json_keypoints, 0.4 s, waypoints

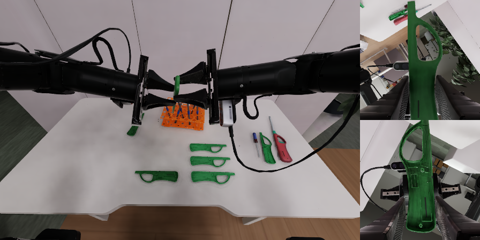R 277 6 322, 14 96 -24, -87 1 -49, 38. L 289 30 297, 18 -93 -33, 86 -1 51, 31. Camera 22 2 479, 71 1 -70, 2 -100 1
{"right": {"points": [259.6, -109.4, 350.8, 301.7, 5.7, 336.6, 251.5, 6.2, 308.4]}, "left": {"points": [267.5, 140.9, 336.6, 311.6, 29.5, 310.0, 267.4, 30.0, 284.0]}}

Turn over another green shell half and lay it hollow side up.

{"right": {"points": [259.6, -109.0, 350.6, 296.4, 6.2, 333.4, 256.5, 6.5, 310.9]}, "left": {"points": [267.9, 141.2, 336.7, 309.1, 30.0, 308.2, 271.3, 30.3, 286.0]}}
